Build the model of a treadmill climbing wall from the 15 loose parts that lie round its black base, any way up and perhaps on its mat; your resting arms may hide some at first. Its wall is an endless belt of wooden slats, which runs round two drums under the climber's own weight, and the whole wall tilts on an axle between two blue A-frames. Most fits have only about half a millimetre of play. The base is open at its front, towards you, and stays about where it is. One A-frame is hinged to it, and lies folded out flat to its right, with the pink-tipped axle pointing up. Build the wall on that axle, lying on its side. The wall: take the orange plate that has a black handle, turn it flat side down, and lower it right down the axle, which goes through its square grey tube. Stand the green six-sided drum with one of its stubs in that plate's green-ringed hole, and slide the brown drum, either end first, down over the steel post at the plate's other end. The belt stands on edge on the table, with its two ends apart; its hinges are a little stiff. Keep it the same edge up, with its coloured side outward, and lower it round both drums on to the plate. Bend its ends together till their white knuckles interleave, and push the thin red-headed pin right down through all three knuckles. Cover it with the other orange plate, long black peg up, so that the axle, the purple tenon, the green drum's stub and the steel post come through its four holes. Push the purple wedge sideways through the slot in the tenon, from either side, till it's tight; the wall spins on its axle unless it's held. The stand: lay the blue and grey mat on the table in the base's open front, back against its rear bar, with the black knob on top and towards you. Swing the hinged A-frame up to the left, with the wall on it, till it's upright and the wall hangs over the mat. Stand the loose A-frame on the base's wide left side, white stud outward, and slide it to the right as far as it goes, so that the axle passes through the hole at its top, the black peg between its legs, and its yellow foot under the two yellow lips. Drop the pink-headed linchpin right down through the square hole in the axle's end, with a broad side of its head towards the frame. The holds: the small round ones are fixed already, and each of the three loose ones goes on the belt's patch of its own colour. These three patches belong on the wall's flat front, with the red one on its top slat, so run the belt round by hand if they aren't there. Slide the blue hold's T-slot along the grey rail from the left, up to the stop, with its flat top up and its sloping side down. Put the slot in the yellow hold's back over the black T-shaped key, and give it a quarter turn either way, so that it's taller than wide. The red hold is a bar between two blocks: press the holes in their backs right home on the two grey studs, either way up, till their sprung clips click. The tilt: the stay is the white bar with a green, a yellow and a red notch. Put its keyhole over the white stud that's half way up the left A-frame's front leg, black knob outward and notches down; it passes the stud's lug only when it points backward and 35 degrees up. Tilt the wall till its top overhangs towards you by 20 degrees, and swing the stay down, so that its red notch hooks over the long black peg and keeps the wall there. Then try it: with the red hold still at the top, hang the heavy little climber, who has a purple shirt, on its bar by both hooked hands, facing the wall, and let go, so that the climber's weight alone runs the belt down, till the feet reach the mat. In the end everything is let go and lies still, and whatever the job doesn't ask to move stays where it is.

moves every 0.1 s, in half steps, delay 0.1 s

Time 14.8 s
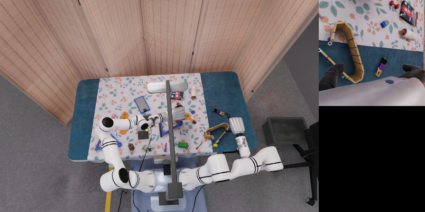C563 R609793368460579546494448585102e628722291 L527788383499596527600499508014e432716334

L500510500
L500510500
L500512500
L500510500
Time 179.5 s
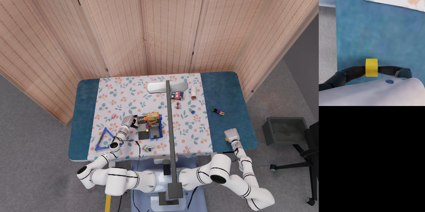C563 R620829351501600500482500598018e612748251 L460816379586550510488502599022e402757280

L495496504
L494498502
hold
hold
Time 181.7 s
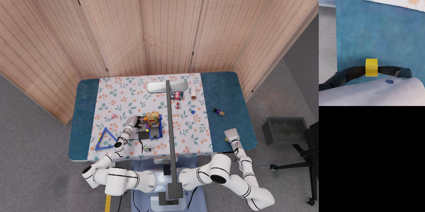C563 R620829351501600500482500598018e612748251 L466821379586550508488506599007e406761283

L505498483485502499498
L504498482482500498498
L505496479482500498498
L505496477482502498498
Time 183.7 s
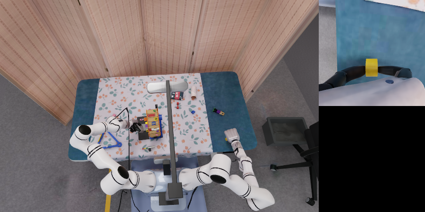C563 R620829351501600500482500598018e612748251 L468809360589534471493574567007e409706319

L506474492475494494498
L504476492477496495498
L504476494477498495498
L504476494478500497498
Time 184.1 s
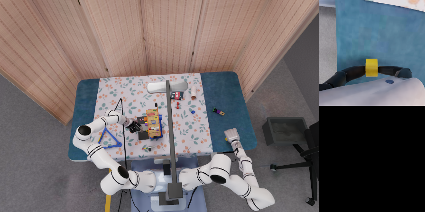C563 R620829351501600500482500598018e612748251 L468804358591526468494585553007e409709320

L505476496480500497498
L503476497480500497498
L504478499480500497498
L504480499482500498498
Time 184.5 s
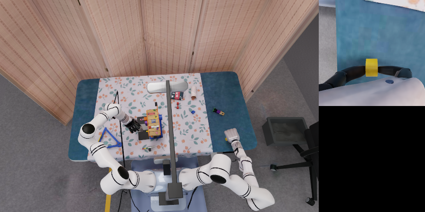C563 R620829351501600500482500598018e612748251 L468800358592520465496592540007e413712324

L504480499484500497498
L502482499484500497498
L503484501487500498498
L503486501489500498498
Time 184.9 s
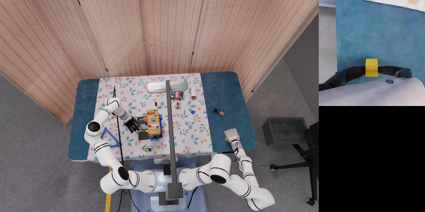C563 R620829351501600500482500598018e612748251 L468797358592514463497596529007e418714327

L502490499493500498498
L504494499
L502496499
hold
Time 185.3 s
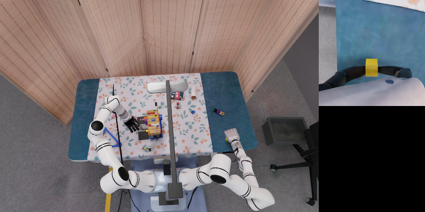C563 R620829351501600500482500598018e613747252 L468795358592512463497597525007e421716329

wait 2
R483488523
R465478544499500503490
R454472557
R472482535
R468482535497500499490
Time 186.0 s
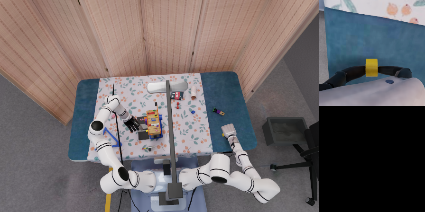C563 R614825359499600499482500598018e620741261 L468795358592512463497597525007e421716329

R457480541496502499490
R448474550496498501490
R467482533
R466482531
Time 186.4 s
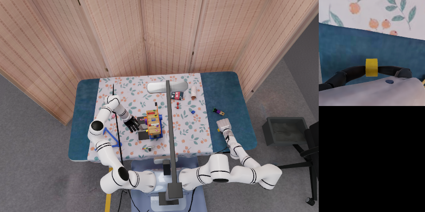C563 R606821367498600497483503598018e625736275 L468795358592512463497597525007e421716329

R453480536497500499490
R440474545496500501490
R459482529
R461482527e492504543
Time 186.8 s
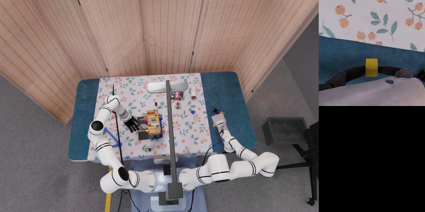C563 R597817374498600495483504598018e626733288 L468795358592512463497597525007e421716329

R451480530497500499490
R433474539
R454482527498500501490
R455484522
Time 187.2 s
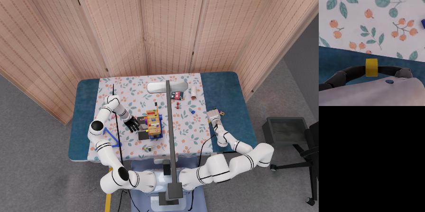C563 R587813380498600494484506598018e623733300 L468795358592512463497597525007e421716329

R445480526497500499490
R430474529
R450482522498500501490e475512538
R451482517e473514537
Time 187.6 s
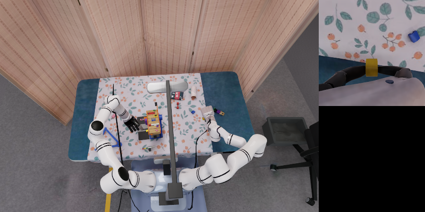C563 R577809385499600492484508598018e618734311 L468795358592512463497597525007e421716329

R441480519496502501490
R428476524
R453482517
R453484512
